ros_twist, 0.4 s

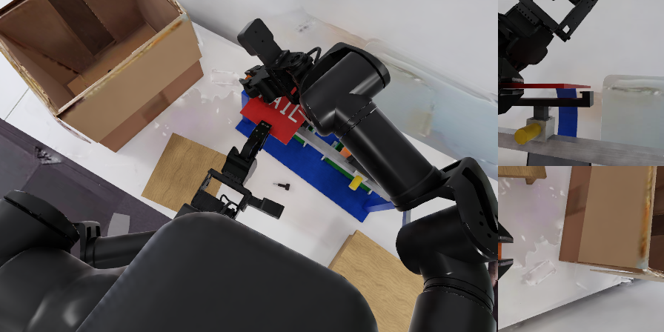R 463 186 273, 9 63 -77, 99 -15 -1, 16. L 374 98 279, 100 -4 -1, -1 -5 -100, 5. Camera 159 20 966, 17 9 -98, 47 -88 0

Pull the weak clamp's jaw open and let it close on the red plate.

right_twist: {linear: {x: 0.000, y: 0.002, z: 0.000}, angular: {x: 0.00, y: 0.00, z: 0.00}}
right_gripper: {position: 0.008}
left_twist: {linear: {x: 0.001, y: 0.000, z: -0.018}, angular: {x: 0.00, y: 0.00, z: 0.00}}
left_gripper: {position: 0.000}
